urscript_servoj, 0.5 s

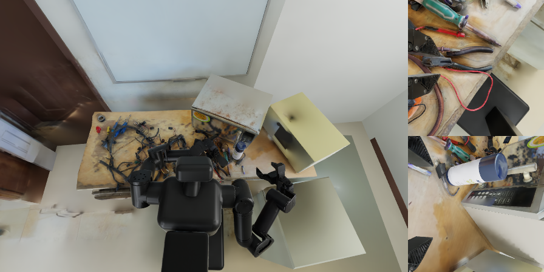R joints 34 -8 -58 -139 -3 41 73, 273 -439 151, 75 30 -59, 38 -93 1, 103. L joints -53 9 -79 -110 -41 42 -99, 288 -119 78, -9 -13 -99, -65 75 -4, 28. Camera -163 -43 1329, 47 0 -88, 5 -100 2
servoj([0.5907, -0.1355, -1.0104, -2.4265, -0.0593, 0.7110, 1.2800]) # right
rq_move(0) # right
servoj([-0.9261, 0.1641, -1.3838, -1.9118, -0.7090, 0.7407, -1.7327]) # left
rq_move(186) # left

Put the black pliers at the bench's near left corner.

servoj([-0.9762, 0.1537, -1.4285, -1.8981, -0.6386, 0.7722, -1.6838]) # left
rq_move(187) # left
